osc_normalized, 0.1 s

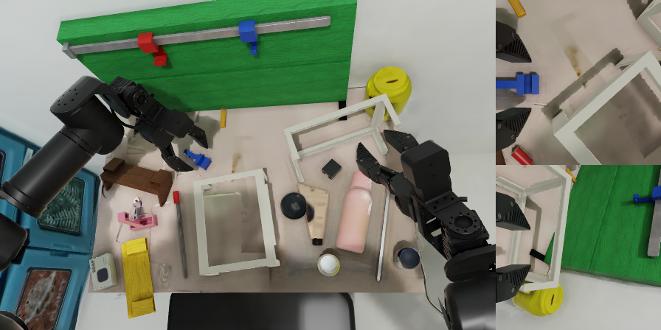R 403 -310 186, 76 33 -55, 43 -90 5, 47. L 445 106 50, -13 -23 -96, -86 50 0, 61. Camera 150 -205 829, 32 21 -93, 3 -98 -21

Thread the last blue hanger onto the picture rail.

[-0.003, -0.013, -0.007, 0.007, 0.010, -0.007, 0.11, -0.003, 0.002, 0.000, 0.000, 0.000, 0.000, -0.12]
